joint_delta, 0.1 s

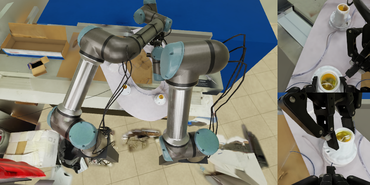R joints 100 -58 118 -187 -97 190, 634 -65 38, 61 -2 -79, -4 -100 0, 1. L joints 61 -36 50 -95 -115 -70, 694 -88 73, -33 -29 -90, -67 74 1, 43. Camera -144 39 942, 46 0 -89, 5 -100 2

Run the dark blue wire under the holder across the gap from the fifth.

R500500500500500500499 L500501504494500500460
